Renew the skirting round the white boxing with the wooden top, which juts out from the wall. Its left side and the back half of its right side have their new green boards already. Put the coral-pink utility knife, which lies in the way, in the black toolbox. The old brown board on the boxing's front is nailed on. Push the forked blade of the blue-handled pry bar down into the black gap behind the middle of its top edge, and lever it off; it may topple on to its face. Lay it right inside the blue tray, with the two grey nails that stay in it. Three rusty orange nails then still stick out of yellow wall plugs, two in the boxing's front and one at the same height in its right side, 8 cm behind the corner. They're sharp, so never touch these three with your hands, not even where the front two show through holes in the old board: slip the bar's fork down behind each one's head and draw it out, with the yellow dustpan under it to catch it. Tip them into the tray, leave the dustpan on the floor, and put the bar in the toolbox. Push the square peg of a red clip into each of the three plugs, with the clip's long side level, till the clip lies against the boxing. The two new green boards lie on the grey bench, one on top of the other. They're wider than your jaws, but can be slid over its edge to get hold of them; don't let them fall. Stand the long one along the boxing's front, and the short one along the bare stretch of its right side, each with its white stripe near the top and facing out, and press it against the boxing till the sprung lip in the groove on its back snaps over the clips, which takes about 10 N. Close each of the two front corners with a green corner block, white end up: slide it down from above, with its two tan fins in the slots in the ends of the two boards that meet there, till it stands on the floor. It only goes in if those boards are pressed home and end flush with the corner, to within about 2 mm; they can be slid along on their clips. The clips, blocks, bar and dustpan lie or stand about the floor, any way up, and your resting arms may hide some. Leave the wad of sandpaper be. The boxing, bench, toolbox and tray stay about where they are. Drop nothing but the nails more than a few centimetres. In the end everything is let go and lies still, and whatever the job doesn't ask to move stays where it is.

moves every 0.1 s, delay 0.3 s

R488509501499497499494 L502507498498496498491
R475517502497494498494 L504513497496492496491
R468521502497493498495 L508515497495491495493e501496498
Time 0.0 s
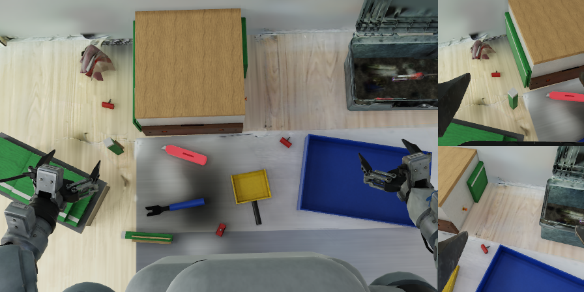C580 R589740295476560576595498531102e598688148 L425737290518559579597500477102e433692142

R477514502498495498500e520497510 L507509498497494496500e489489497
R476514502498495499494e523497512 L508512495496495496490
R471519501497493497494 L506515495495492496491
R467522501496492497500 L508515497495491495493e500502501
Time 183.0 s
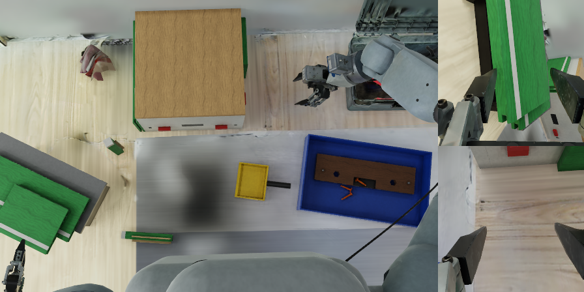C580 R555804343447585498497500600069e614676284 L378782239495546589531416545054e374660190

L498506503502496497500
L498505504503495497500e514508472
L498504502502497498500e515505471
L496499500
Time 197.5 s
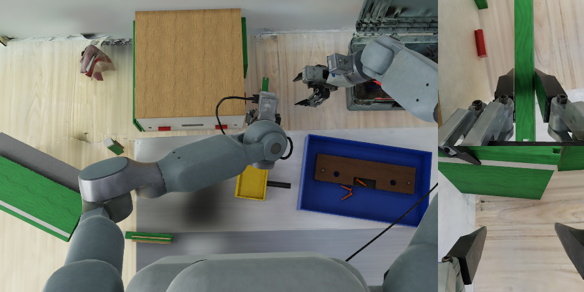C580 R555804343447585498497500600069e614676284 L533807333507588548599499488018e445720264

hold
hold
hold
hold
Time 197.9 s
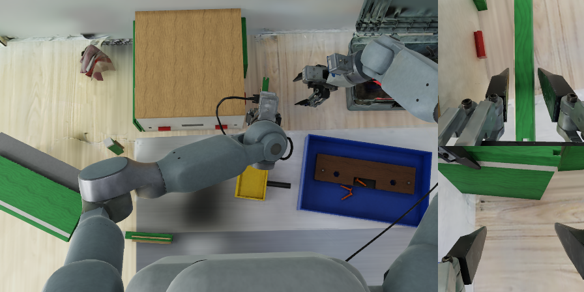C580 R555804343447585498497500600069e614677283 L533807333507587548599499488029e445720264

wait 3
R493512496500502500500 L500490500
R485524491500504500500 L501480500
R479530486499504500500 L503472502
R478529487499504501500 L505465503501499498500
R479529489500505501500 L504462502502498497500
R481529489500505500500 L506459503502498497500
R487519492 L505472502
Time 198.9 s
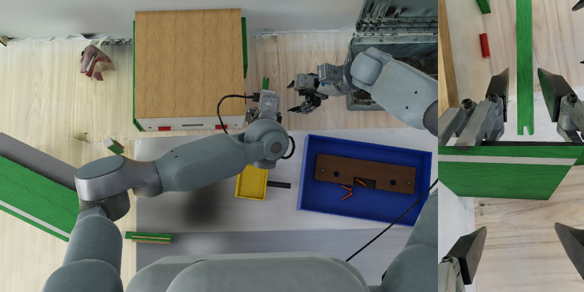C580 R550813340447585501502500600069e611681283 L532800332506588547599499488029e444719265

R487516494500502500500e493517494 L497473501502498497500
R486519496500504500500e492519493 L486470498503496495500e478494501
R480523491499504501500 L484466498503495494500e474493499
R486516494 L491474499503497497500
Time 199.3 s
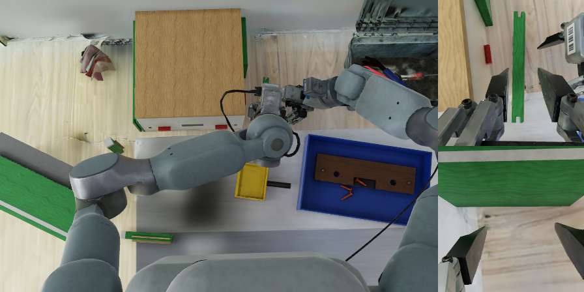C580 R544823336448585504507500600069e607688282 L533787332507587549600497491029e441718266

R491509498 L488480495503497496505
R492505502 L476482491503495495505
R488505501 L469482488503494495500
R491503501 L484485491502497496500
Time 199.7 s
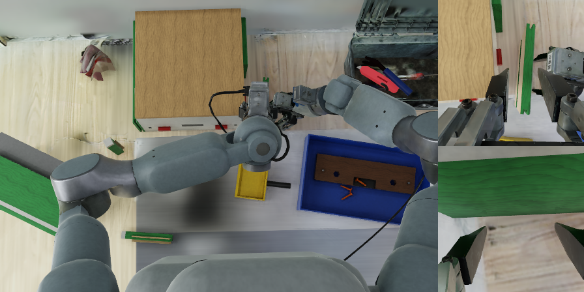C580 R539830334448585505511501599069e604694281 L527777331509585553600491497029e433716265

R493501502501499501500 L483491490502497496500
R493500502501498501500 L474494488503495495500
R491500501500497500500 L468496484503494495500
R492500500 L480495488502497496500
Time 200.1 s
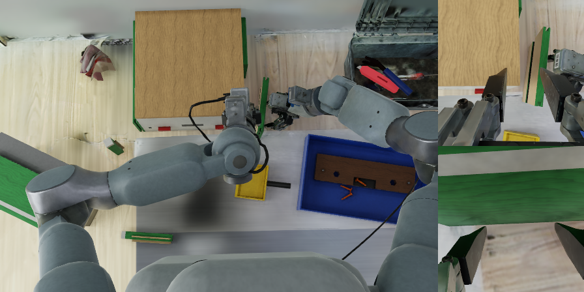C580 R536832334447585505511500599069e601696281 L517772327510582556599486503033e422715259

R492500501500498500500 L481496488502497496500e477492484
R493500501500497500500 L474496487503495495500
R491499501500496500500 L468499482502495496500
R493499501 L480499486501497497500
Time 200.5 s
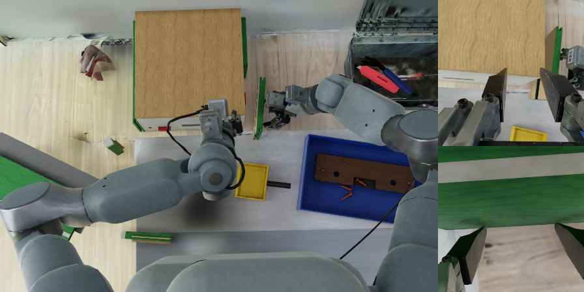C580 R534832335447585504508500600069e599697282 L506771322511580559597480509033e411713250

R493499501500497501500 L480497488502497496505
R492500500500496501500 L474496488503496495505
R491500501500497500500 L467499483503495496500
R493500499 L479498488502496497500
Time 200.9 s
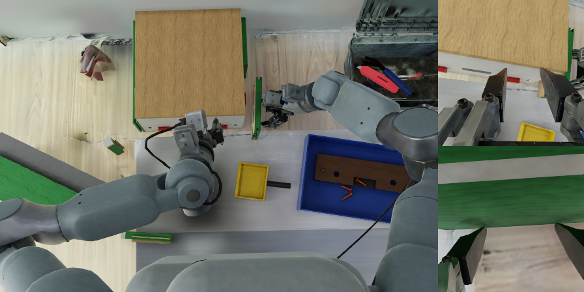C580 R532832335447585502504500600069e597697283 L495771317512578562595474515034e400709242

R493500499500497500500 L479499487501496497500
R492500500500496500500 L474496488503495495500
R490499501500496500500 L467498484503495496500
R493499501 L478498488502497497500
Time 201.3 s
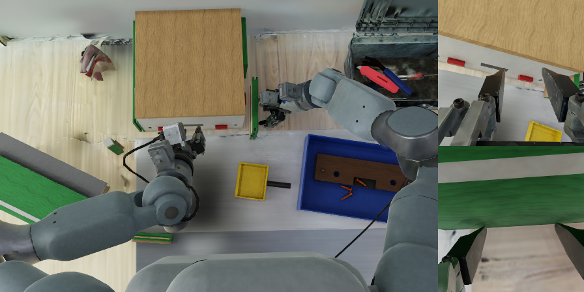C580 R530832335447585500501500600069e594698283 L484771311512575565593468520037e390702232

R498498501 L479499488502497497500e487482479
R501497500 L474498487503495496500e485476477
R502497500 L467500483502494496500
R501498499 L478499489501497497500
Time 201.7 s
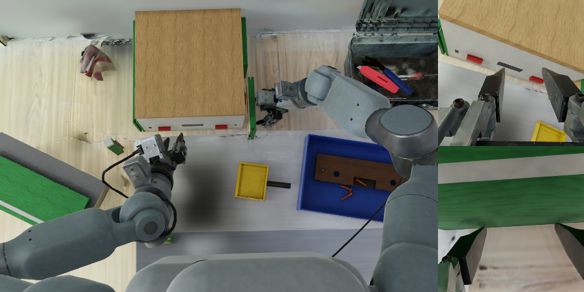C580 R528832335447585498497500600069e592698284 L473771306512572569589462524037e382692224

R499492501 L478499489501497497506
R499485504 L473497487503495495506
R499481507 L467500483502494496500
R498486504e508495499 L478501487501497498500
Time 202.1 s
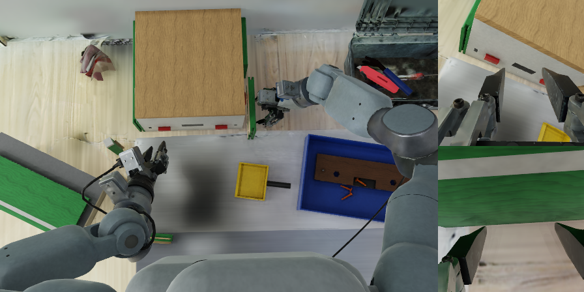C580 R528831336447585498497500600069e593697285 L462771301511569571585457529038e377682217

R497487503e508496499 L478501487501497498500e495480489
R496484504 L472500485502495496500e494475489
R496481506 L465502483502494496500
R496485506 L475502488501496498500
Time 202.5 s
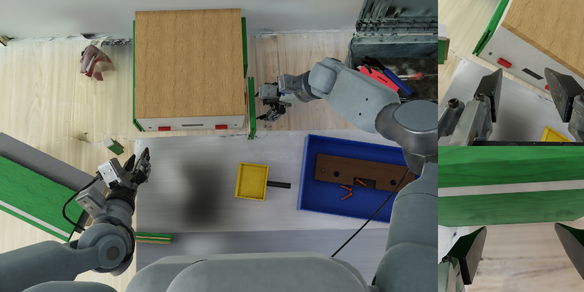C580 R529825338448585498497500600069e596694285 L452770295511566574581451532043e373670214

R495493502 L476501489502497498500
R494498499 L473500486503496496500
R493499499 L464502483502495497500
R493499500 L472501486501495497500e501485478
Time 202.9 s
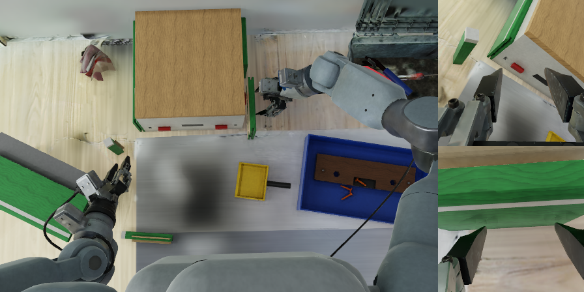C580 R528820340447585498497500600069e599691286 L440770290509563577575445536043e371661211

R492498500 L465501483502494496506e503484467
R493499500 L462501482502494496506
R492499500 L458501480502494497500
R492498500 L473501488502497499500e507492464
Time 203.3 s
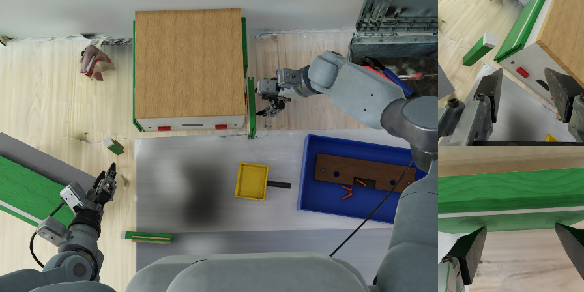C580 R527820340448585498497500600069e598691286 L432770285509560580570440538043e371656204

R492498500 L474501488501496498500e514499442
R492499500 L467499488502494496500
R491498500 L462499487503494497500
R492498500 L473500489502496498500e517501461
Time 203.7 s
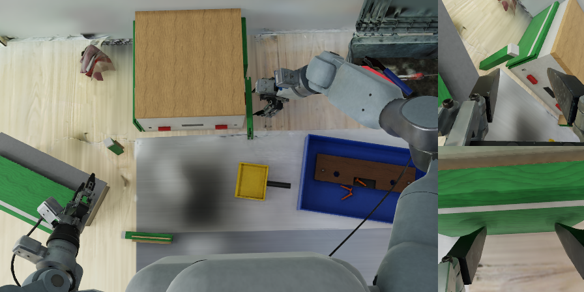C580 R526820339448585498497500600069e598691286 L419771279507558581564435541048e373651193

R492498500 L474500488502496498500e520502459
R490498500 L468498489503494497500
R489498500 L462499487503493496500
R490498500 L473500490502496498500
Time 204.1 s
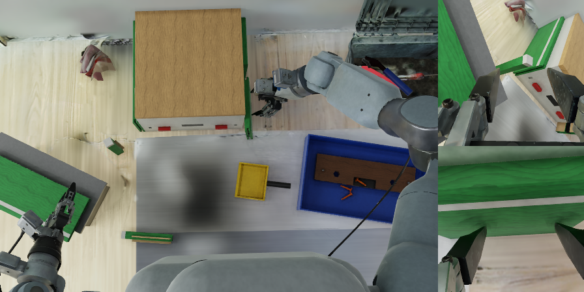C580 R525820339448585498497500600069e597691286 L408771273505555583557430543048e379650176

R489498500 L473501488501496498500
R488497500 L470499487502495496500e512501482
R488498500 L463500483502494497500e514502480
R490498499 L473500489502496498500
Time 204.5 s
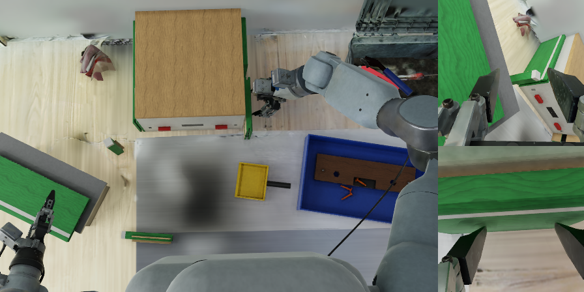C580 R524820339448586498497500600069e597691287 L397770268501552585550426544048e384650167

R490497499 L474500490502496498500
R490497499 L469500488503495496500
R490497499 L463501484503494496500
R490497499 L473501489502496498500
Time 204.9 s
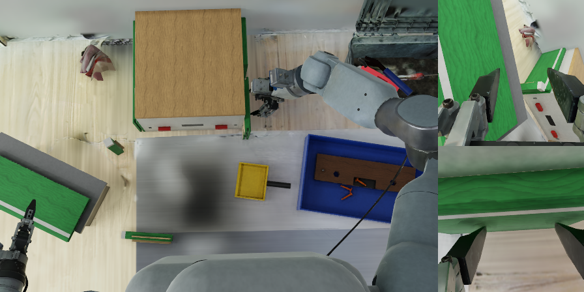C580 R524820340448586498497500600070e596691287 L386770263499550587543422545048e388650161

R500489498 L478510489502495498500
R510482497 L479519488503494495500
R519479497e527489492 L477527483502493494500
R518488499e519494493 L484518490501495497500
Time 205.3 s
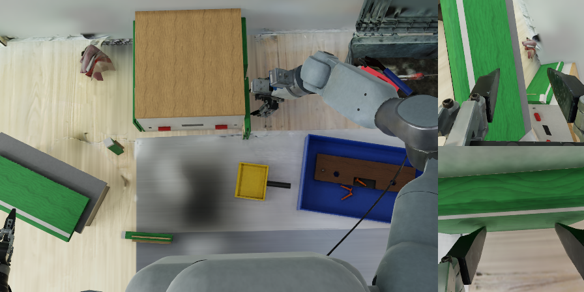C580 R524820339448586498497500600070e597691287 L375771257496547588536418545048e390652159

R514484498 L497521496502496498500
R512476494 L507529500503495496500
R515473496 L511534499502495495500
R512480497 L508524500502496496500
